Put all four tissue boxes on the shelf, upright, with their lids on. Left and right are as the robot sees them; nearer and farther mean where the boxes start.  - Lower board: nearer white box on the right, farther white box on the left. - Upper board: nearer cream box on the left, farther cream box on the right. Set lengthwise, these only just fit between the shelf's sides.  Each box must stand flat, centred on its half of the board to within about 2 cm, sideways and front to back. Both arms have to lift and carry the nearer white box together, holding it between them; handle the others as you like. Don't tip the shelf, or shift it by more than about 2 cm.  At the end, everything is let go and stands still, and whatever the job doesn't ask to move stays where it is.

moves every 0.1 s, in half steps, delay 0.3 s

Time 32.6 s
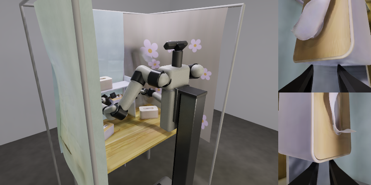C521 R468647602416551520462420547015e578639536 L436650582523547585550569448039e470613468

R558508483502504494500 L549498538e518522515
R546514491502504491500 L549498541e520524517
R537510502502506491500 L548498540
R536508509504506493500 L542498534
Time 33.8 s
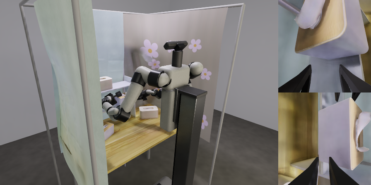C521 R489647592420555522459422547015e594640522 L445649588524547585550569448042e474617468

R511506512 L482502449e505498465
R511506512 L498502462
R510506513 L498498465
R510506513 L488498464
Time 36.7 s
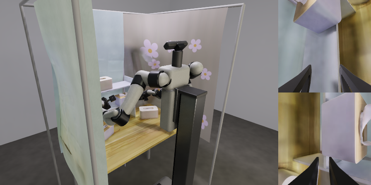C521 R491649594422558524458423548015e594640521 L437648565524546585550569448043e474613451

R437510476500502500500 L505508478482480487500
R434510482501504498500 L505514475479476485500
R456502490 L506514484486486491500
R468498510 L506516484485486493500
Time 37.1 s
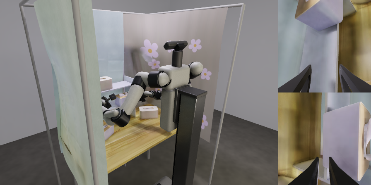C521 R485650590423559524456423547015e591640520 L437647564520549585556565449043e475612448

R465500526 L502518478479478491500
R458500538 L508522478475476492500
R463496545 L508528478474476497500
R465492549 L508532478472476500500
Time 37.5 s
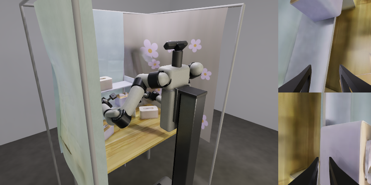C521 R475652588424560524456424547015e584640522 L438649559512559580569553451043e476611443

R463490545 L507534480472478503500
R473492532 L507534482471478504500
R482492519 L503530481472476505500
R493494499 L499516486475478508500
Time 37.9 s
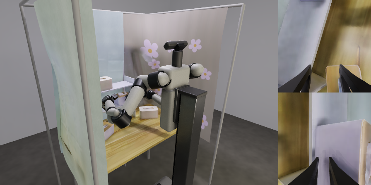C521 R468653597425560526456424548015e577639529 L440655555501573568579541454043e476609440

R503498487 L497520485475478508500
R525498466 L500518482477480509505
R542498449 L500510482480482512505
R536508454 L500502490487490510500
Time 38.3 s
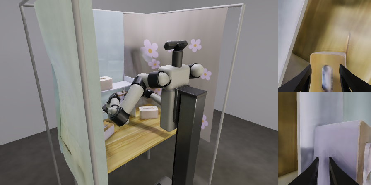C521 R466652600425560526456424547015e574639532 L442662550492585552584533458043e474608443

R545510462 L502502486490492512505
R557498466497498497500 L502504476486490517505
R557496466 L506508477487492515500e485480511
R552510481488490495500 L504504467486494523506e485476508
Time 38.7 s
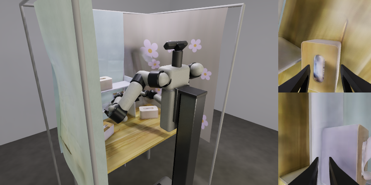C521 R473650593423558526458423547015e581640525 L444667545481592535587532462047e471606447

R551514495478482495500 L496500455483494533506
R546512517475480495500 L500502453483494530507
R533510522474476494500 L505502463486496523505
R530516533476484491500 L498498475490498518500
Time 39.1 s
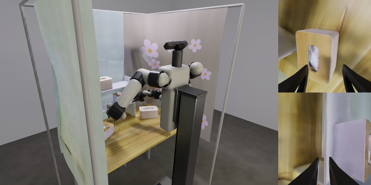C521 R484650589424561519454427550015e589640522 L446669539467591524584540462053e469603449

R530520533479492488500 L489494485494498516500
R527526533481500482500 L489498491498498509500
R528530539485510477500e507492542 L491500495
R526532540489518475500e509492536 L494500498
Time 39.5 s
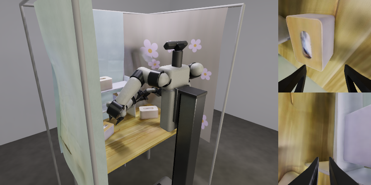C521 R492652594426567501445438555015e590640530 L449670533457589516579545460058e468601451

R528538541493522471500 L493498499
R529538537494524469500 L493498499
R528532531495524472500 L493498499
R531526526498526477500e512494520 L493498499
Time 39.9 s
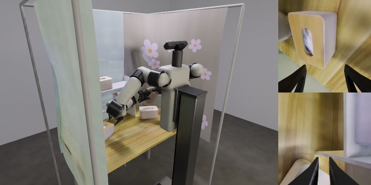C521 R499659603438579499441454566015e591639537 L448670532454588515578548460058e468601451

R530524517499528479500e518494515 L494498498
R538520508504528480512 L494500498
R537510505508530484512 Le494492508
R539508491509532486518 L496500499e494490508
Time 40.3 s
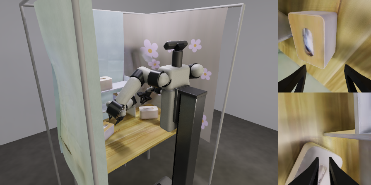C521 R504665609453588505446466577015e590638540 L448670532454588515578548460058e468601451

R543512479509534489513e524502471 L494498498
R542508475510530491520e526500472
R537504481512524492514
R528502485511522493507
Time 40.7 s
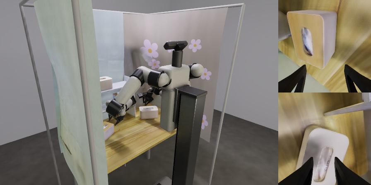C521 R513667611469593522462467587035e592638537 L448670532454588515578548460058e468600451

R515502489505512497500
R510502491504508498511
R513500490504510498511
R513502487504512498506e508498494
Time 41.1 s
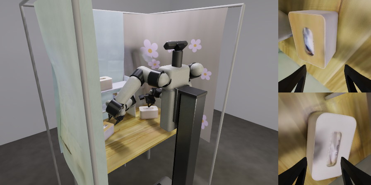C521 R520667607479592533475463589051e595639532 L448670532454587515578548460058e467600451

R512504489504510498500e508498496
R511502493504508498500
R514502493504510498500 Le494492508
R510502491504510498500 Le494490508
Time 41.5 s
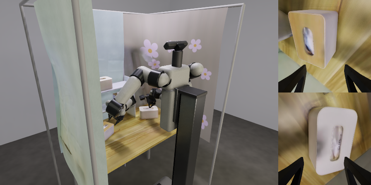C521 R522667606483591537481460590061e595639530 L448670531454587515578548460058e467600451

R506504492
R501504496
R500504497
R500504497
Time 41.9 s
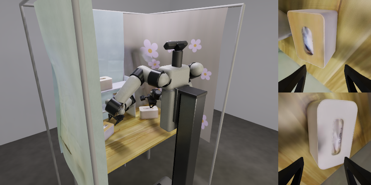C521 R525667605487590541485457589061e596639528 L448670531453587515578548460058e467599452

R500504497
hold
hold
hold
hold
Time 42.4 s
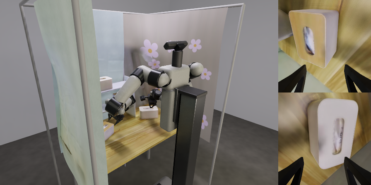C521 R525667605487590541486457589061e596639528 L447670531453587515578549460058e466599452

R499510504 L496510502
R498518509 L491518505
R494544516 L478536511
R493558528 L469546521
R493560528 L468552520
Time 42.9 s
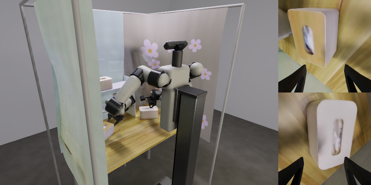C521 R525668605486590541486457589061e596639528 L446671531453587514578548460058e467599452

R489550529 L476552519
R490540528 L480540517
R491532521 L484530516
R493520515 L490520512
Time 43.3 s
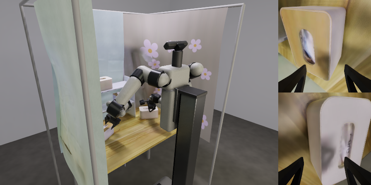C521 R524680609487590541487458590061e594639528 L440680533453587513577548459058e468603454

R495512512 L494514511
R497504510500500500494 L498506509502500501494
R496500507500500500494 L501500508502500501494
R496498505500500500488 L502498507503500500488
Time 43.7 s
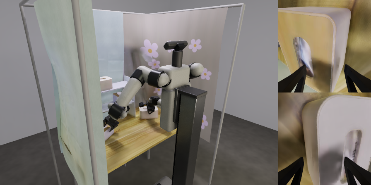C521 R523686612487590541487458590061e591640529 L436686534453587514578548459058e469606457

R499498504500500500488 L501498506503500500488
R500500503500500500488 L501500506501500498488
R502500501500498500488 L502498507501500498488
R500500503500498500494 L502498507500500500488
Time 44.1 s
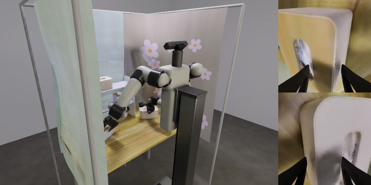C521 R522686613487590541487457590048e590640530 L436687535452587514577549460046e469607457

R500500503500500500494 L503500505500500500494
R500500503500500500494 L503502505501500498494
R500494503500500500504 L506496502501500498494
R500488503 L507490498501500498504
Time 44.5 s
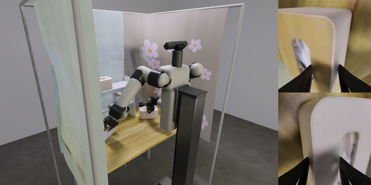C521 R522686613487590541487457589045e590640530 L436687535452587514577549460040e470607457

R500474503 L511474496
R500460503 L514460493
R501450508 L511452493
R500446510 L509450492
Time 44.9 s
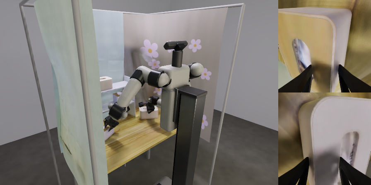C521 R522686612487591540487458590045e590640530 L437686534453587514577549459040e469606456

R500456510 L507462495
R497468510 L504474498
R501482508 L504486501
R499486507 L505490504
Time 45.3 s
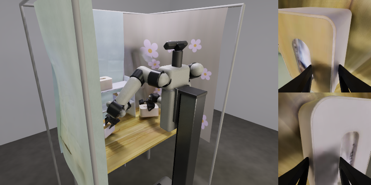C521 R523680612487591539487459590045e591639531 L439679532452587514577549460040e468602453

R500486510 L503494505
R499488507 L503494505
R499488507 L503494505
R500488510 L503494505
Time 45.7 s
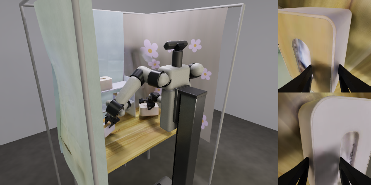C521 R522677612487591539487459590045e591639531 L439677531452586514577550460040e467601452

R500488510 L503494505
R500488510 L503494505
R501488508 L502494504
R501488508 L502496504
R499490507
R499492507
R499492507
R501492506
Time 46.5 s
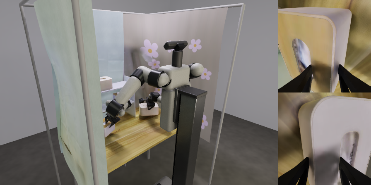C521 R522677612487591540487459590045e591639531 L439676532452587515577549460040e467601452

R501492506
R501494506
R501492506
R501492506
R501492506
R501492506
R501492506
R501494506
R500496503
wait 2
R501490493500496500500
R501480483500492500500
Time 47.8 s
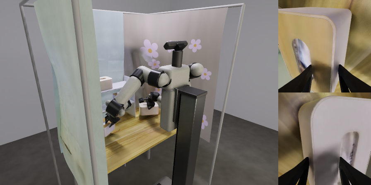C521 R522676613487590540487458590045e592639532 L439676532452587515577549460040e467600452

R501462467500488500500
R503456453498484499500
R503460459500484500500
R499458463501484498500
R492452460500482497500
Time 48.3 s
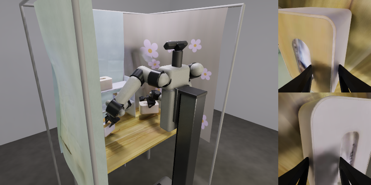C521 R523669609484590540483458589045e595639531 L439676532452587515577549460040e467600452

R486444460498482499500
R482444469500484500500
R477438481503484500500e546398692
R475430492505484497500e512386671
